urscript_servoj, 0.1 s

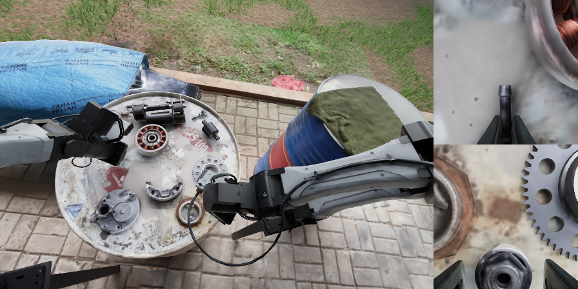R joints 77 73 29 -27 13 31, 88 -154 26, 28 27 -92, 70 -71 1, 57. L joints -43 109 63 -21 -3 -8, 307 104 15, 32 -22 -92, -58 -82 0, 10. Camera -30 -51 613, 44 -23 -87, -25 -96 12
servoj([1.3499, 1.2745, 0.5115, -0.4719, 0.2183, 0.5335]) # right
rq_move(108) # right
servoj([-0.7578, 1.8986, 1.0972, -0.3702, -0.0585, -0.1315]) # left
rq_move(229) # left

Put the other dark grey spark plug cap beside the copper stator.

rq_move(213) # right
rq_move(192) # left
